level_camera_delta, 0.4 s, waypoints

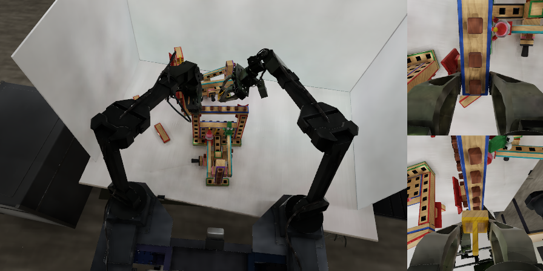R 73 705 577, -64 76 -11, -5 -18 -98, 30. L -21 774 567, 9 100 0, -2 0 -100, 31. Camera 996, 1 87 50, 100 -1 0

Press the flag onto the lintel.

R493516497497500501470 L502500498500501500469
